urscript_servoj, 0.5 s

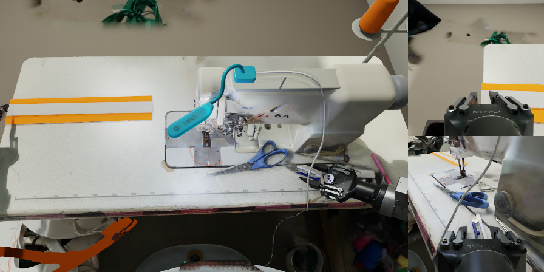R joints -96 57 49 89 11 9 -66, 319 -306 11, 52 71 -48, 81 -59 0, 44. L joints 79 -25 -21 -83 -69 23 -4, 533 543 35, 71 5 -70, 6 -100 0, 24. Camera 99 26 756, 41 -6 -91, -5 -100 5
servoj([-1.6758, 0.9952, 0.8617, 1.5530, 0.1937, 0.1557, -1.1567]) # right
rq_move(144) # right
servoj([1.3812, -0.4299, -0.3679, -1.4553, -1.2128, 0.4058, -0.0698]) # left
rq_move(195) # left

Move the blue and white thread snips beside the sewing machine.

servoj([-1.6632, 0.9937, 0.8376, 1.5303, 0.1914, 0.1706, -1.1407]) # right
rq_move(146) # right
rq_move(194) # left
